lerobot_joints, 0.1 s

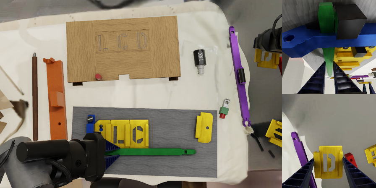R joints -63 -54 59 -55 -72 64 -66, 506 -379 61, 25 -9 -96, -11 -99 6, 67. L joints -13 48 -44 -118 58 57 -46, 207 52 15, 0 -54 -84, 100 0 0, 19. Camera 304 1 749, 10 -3 -100, 0 -100 3
{"right_j1.pos": -63.1, "right_j2.pos": -53.8, "right_j3.pos": 58.7, "right_j4.pos": -55.5, "right_j5.pos": -71.6, "right_j6.pos": 64.1, "right_j7.pos": -66.4, "right_grip.pos": 64, "left_j1.pos": -12.9, "left_j2.pos": 48.0, "left_j3.pos": -43.6, "left_j4.pos": -118.0, "left_j5.pos": 58.4, "left_j6.pos": 56.7, "left_j7.pos": -45.9, "left_grip.pos": 18}

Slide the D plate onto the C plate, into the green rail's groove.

{"right_j1.pos": -62.3, "right_j2.pos": -59.3, "right_j3.pos": 59.2, "right_j4.pos": -73.5, "right_j5.pos": -69.6, "right_j6.pos": 68.0, "right_j7.pos": -55.3, "right_grip.pos": 25, "left_j1.pos": -12.9, "left_j2.pos": 48.0, "left_j3.pos": -43.6, "left_j4.pos": -118.0, "left_j5.pos": 58.4, "left_j6.pos": 56.7, "left_j7.pos": -45.9, "left_grip.pos": 0}
